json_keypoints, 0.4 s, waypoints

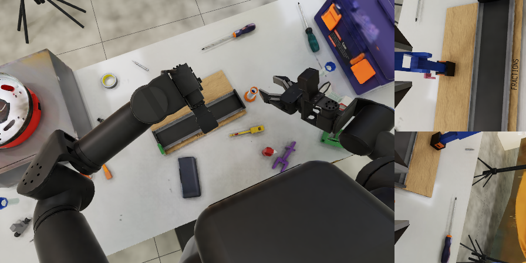R 341 -275 191, 79 31 -53, 36 -93 -1, 59. L 421 -12 214, 35 -6 -93, -16 98 -12, 37. Camera 158 49 893, 18 -7 -98, -36 -93 0
{"right": {"points": [246.2, -312.5, 254.5, 326.2, -238.2, 190.8, 355.2, -312.1, 190.4]}, "left": {"points": [379.4, -5.6, 325.9, 416.9, 15.7, 210.3, 426.0, -40.6, 217.2]}}

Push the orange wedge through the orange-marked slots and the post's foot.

{"right": {"points": [246.2, -312.4, 254.5, 326.0, -237.6, 190.8, 355.3, -312.5, 190.4]}, "left": {"points": [380.6, 83.0, 317.9, 389.1, 56.0, 198.3, 408.0, 11.4, 221.8]}}
